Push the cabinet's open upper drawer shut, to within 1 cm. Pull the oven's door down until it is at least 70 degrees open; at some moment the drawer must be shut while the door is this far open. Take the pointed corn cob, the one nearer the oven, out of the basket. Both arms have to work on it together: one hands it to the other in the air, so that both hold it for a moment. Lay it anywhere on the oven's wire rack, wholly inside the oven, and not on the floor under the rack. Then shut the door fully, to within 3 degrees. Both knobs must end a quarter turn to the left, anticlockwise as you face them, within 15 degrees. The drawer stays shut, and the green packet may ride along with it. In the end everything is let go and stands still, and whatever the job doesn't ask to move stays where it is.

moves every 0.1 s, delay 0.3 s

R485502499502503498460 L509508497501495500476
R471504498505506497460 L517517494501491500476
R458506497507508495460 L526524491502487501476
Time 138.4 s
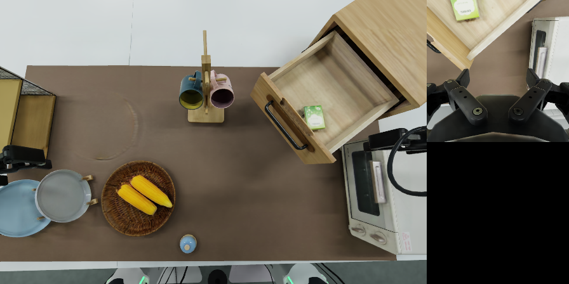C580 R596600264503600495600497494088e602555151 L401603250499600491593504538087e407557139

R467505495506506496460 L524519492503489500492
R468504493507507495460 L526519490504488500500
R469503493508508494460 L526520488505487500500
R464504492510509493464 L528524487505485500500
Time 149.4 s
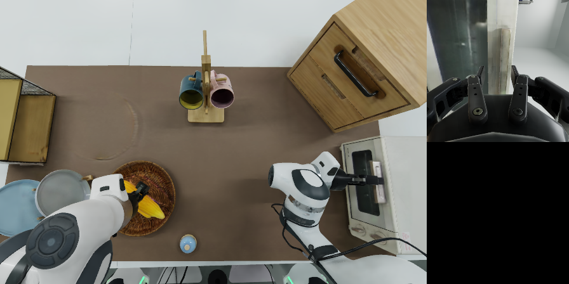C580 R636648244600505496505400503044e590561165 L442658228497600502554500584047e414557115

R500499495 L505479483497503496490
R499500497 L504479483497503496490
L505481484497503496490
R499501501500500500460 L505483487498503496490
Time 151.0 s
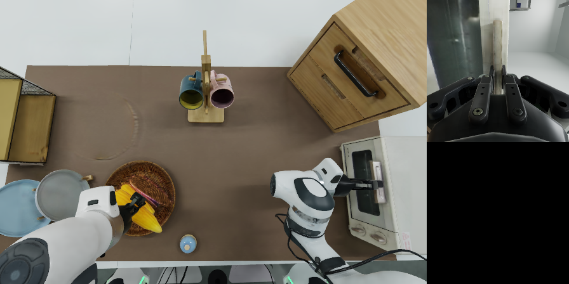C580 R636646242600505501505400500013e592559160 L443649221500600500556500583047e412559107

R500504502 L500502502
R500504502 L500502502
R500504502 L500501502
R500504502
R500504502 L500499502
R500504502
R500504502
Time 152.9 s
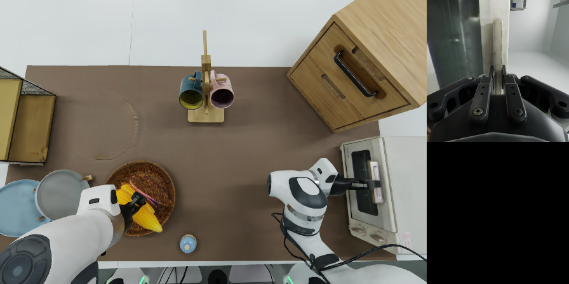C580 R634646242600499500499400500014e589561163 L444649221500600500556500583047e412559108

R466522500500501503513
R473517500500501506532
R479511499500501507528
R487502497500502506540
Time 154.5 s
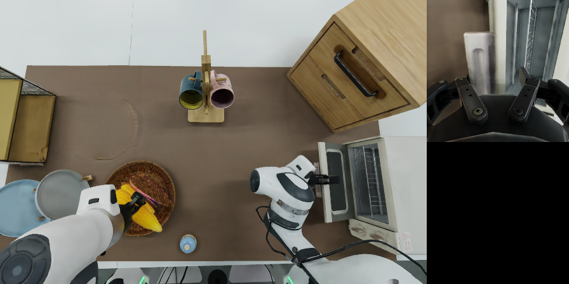C580 R615674245591541501541409498069e588562166 L443649221500600500556500583047e412559108

R502505487497500506500 L525487499503521483490
R498498487497500502500 L527486497504523482490
R494494487497500500500 L527486496504524481490
R486493488 L527486496504524481490
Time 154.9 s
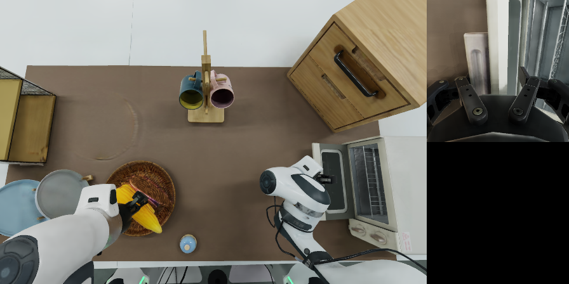C580 R614682245582557501557418498069e591561164 L446648223507600501564495577047e411559108

R478493488497500500500 L527486496504524481490
R468489488497500499500 L527487496504524481490
R463485489497500499500 L528486497504524481490
R468473489498508500510 L529486498504524481490
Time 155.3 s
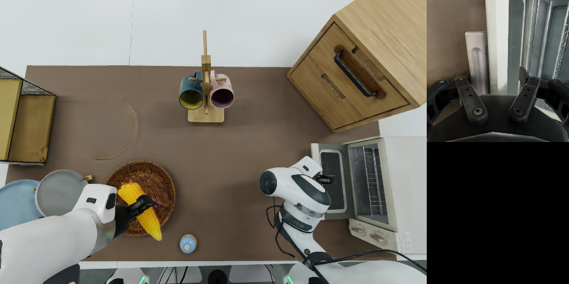C580 R612683245581558502558419498068e591561164 L453644223523597502577481561047e407559107

R476461489500516501510 L529485499504524481490
R482453490501522503510 L531486500503524481490
R485449491502524504500 L532487500503524481490
R485448489502525505500 L534489501502525481490
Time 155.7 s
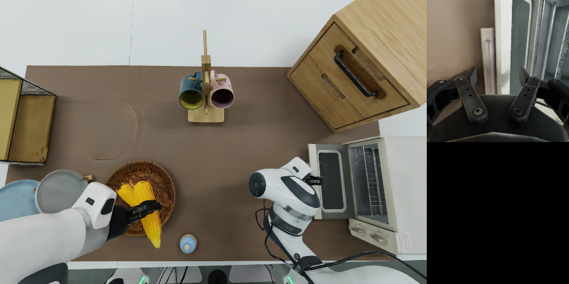C580 R602680244579561500561421496073e589561163 L459640223539592500584465542047e404559108

R485450488502525505500 L536490501501526481490
R483453488501526505500 L538491502502525482490
R481455489501526505500 L540493504503524482490
R478458490501526505500 L542494505509520483490
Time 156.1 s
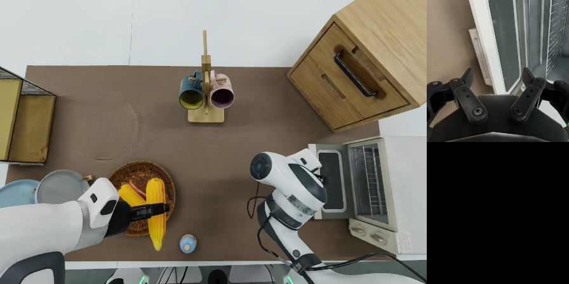C580 R596667245573567487564426479078e590560161 L466637224553585495584449522047e402558113

R475460491501526506500 L544496506514516483490
R472463493500526506500 L545497508518513483490
R470465495500526506500 L546499509520511483490
R467468497499526506500 L547504509521510483490
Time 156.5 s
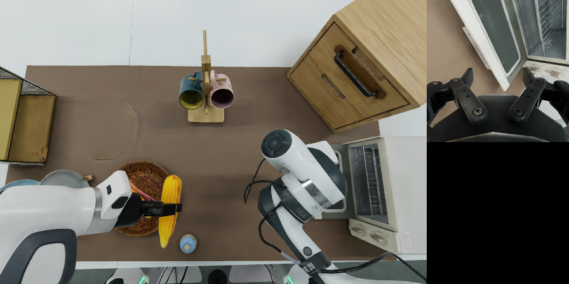C580 R590655245562574474562433459078e591560161 L477637225563577488577437501047e403557121

R464470499499526506500 L547508509522509483490
R463472499498526506500 L548512509522508484490
R463472500498525505500 L548513510522507485490
R473480498497518503500 L536511507516506490490
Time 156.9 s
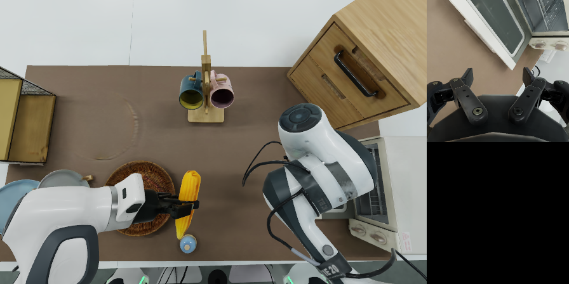C580 R581645246547581465556442441078e591560163 L490636229574567496565427480047e404556125

R472480497497518503500 L536511508516506490490
R469478496497520504500 L539509511517506488490
R475482494496516504500 L532505510514504490490
R474479496496517504500 L537506512515505490490
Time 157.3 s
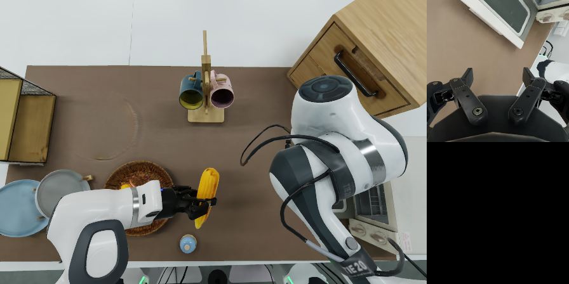C580 R571637248532586460546449427078e590562166 L502639232582557503554425461047e407556130

R471477496497519505500 L543506513518505488490
R476481494496515504500 L536503512515504490490
R474479495496516504500 L540506511516504490490
R471477495497518505500 L544506512518505489490
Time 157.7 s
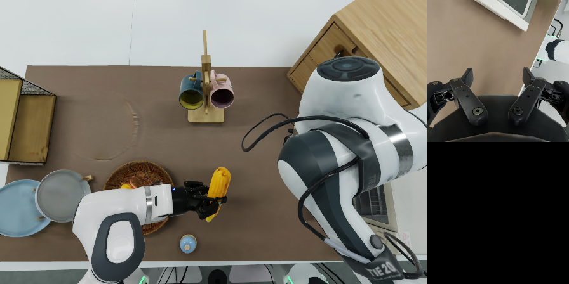C580 R565633250522588459537453419078e590563168 L510641234587550505545426450047e410556134

R476482493496514503500 L536503510514504491490
R474480494496515504500 L540503508515505490490
R471478495497517505500 L545501508517505487490
R476483493496514504500 L537499507514504489490
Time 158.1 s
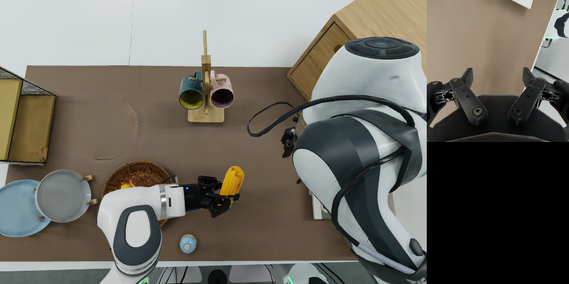C580 R556626252507591459523459412078e590564170 L521643237592538509534432435047e416557141

R485489492495509502500 L539501506514505489490
R492496491495504501500 L537499506514505489490
R495499490494502500500 L537498506515505488490
R496500489494501500500 L528498505511503491490
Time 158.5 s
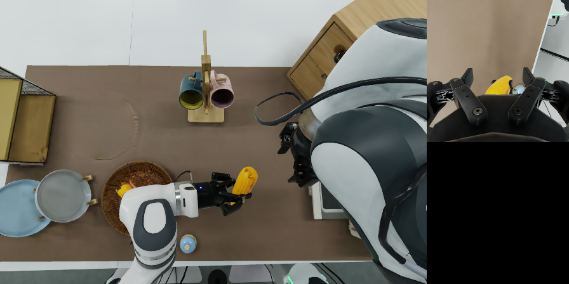C580 R550621254497592461513462408078e590564170 L530644238595530510527439426047e421559147

R496500489494500500500 L525499504509502492490
R497500490495500499500 L523497504509502492490
R498500493497499499500 L522495503508502492490
R498499496 L520496503507502493490
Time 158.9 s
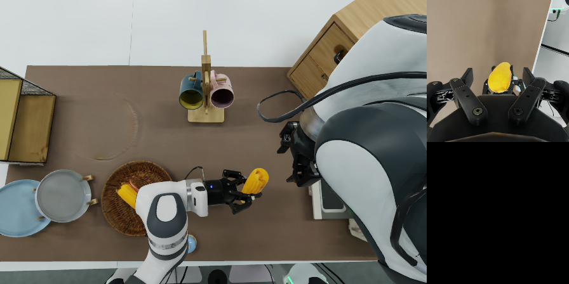C580 R548620254494592461509461408078e590564170 L539646239598521508518447417047e426562153

R499499497 L518496503507502494490
L517496502506501494490
L517496502506501494490
L517496502506501494490
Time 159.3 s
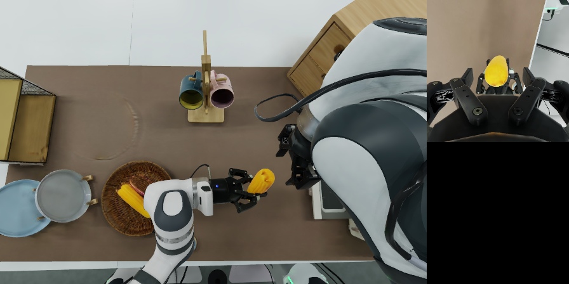C580 R548620252495590457510458410078e590564171 L544646239598516507514452413047e429563156

L514497502505501494490
L511497502504500495490
L508496502502500496490
L507495501502500496490
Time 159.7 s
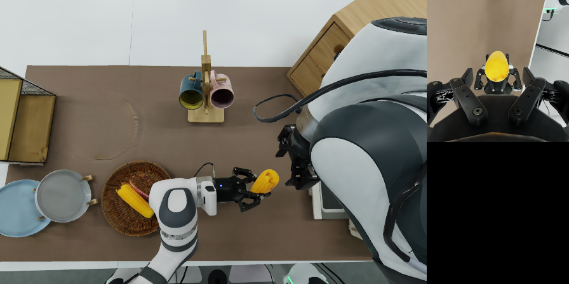C580 R548620251495590457510458410078e590564171 L547646239599513506511456411047e430565158

L506494501502500496490
L506495500502500497490
L505497501
L503499500
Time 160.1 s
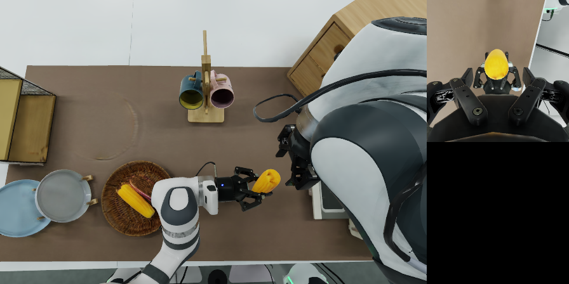C580 R548620251495590457510458410078e590564171 L548646240599511506510457410047e431565159

hold
hold
hold
hold
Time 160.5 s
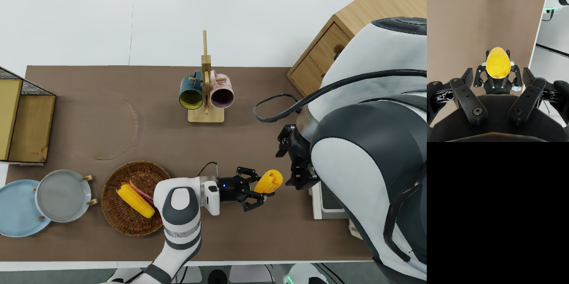C580 R548620251495590457510458410078e590564171 L550645240599509506510458410047e432566159

hold
hold
hold
R498510495500501501500
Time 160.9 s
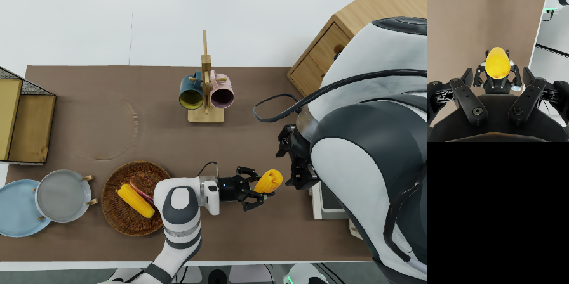C580 R548620251495590457510458410078e590564171 L549645240599509506510458410047e432566159

R496520490
R493529487500501502500
R491534484501501503500
R491533483501502503500
R491531482501502504500
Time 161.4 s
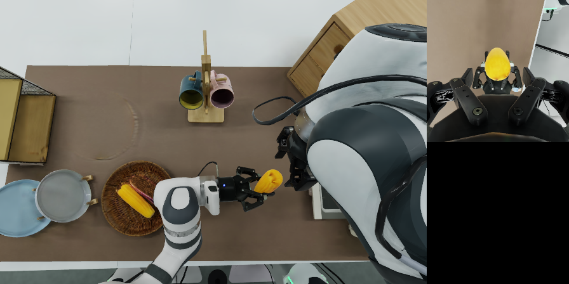C580 R548621251495590457510457410078e590564170 L550645240599509506510458410047e432566159

R493525484501502504500
R494521486502501503500
R495513490502501503500
R495506494502500503500
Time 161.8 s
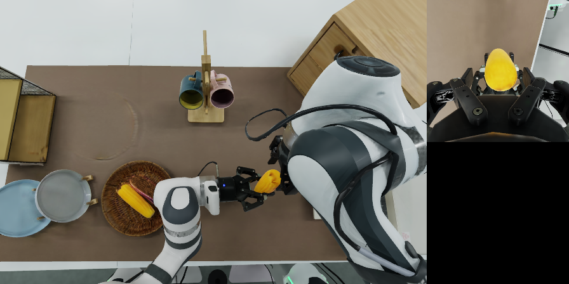C580 R546632246495590456509456410078e590562166 L550645240599509506510458410047e432566159

R496502496502500503460
R496500499502500503460
R495500500502500503460
R495501500502500503460
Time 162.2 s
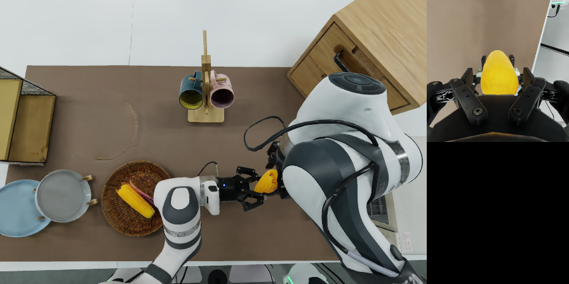C580 R545636244494590456509456410078e591561164 L550645240599509506510458410047e432566159

R496501499501500502460
R496501499501500502460
R496501500500500502460
R496501500
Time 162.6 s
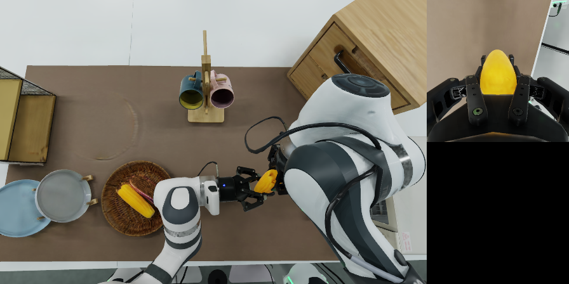C580 R545636244493590457509458410049e591560163 L549645240599509506510459409047e432566159

R497500500
R497500500 L501498500
R497500500 L501498500
R498500499 L501498500
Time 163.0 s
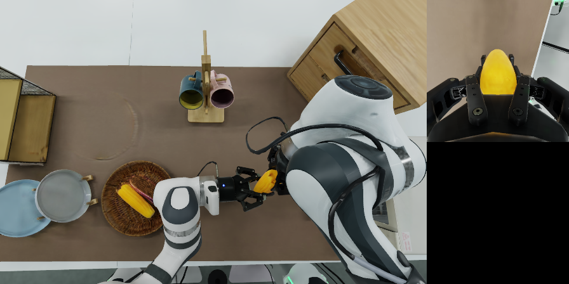C580 R545637244492590457509458410049e592560162 L549646240599509506510459409047e432566159

R498500499 L501498500
R498500499 L501498500499500499523
R498500499 L501498500499500499523
R498500499 L501498500499500499523
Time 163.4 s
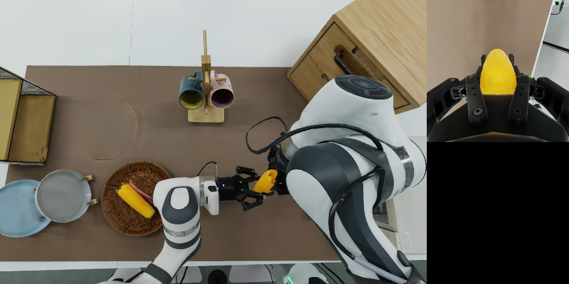C580 R545637244491590458509458410049e592560162 L549646240599509507510459409047e432566159

L501498500499500500518
R505500502
R507499503 L499503499
R507499503 L499503499
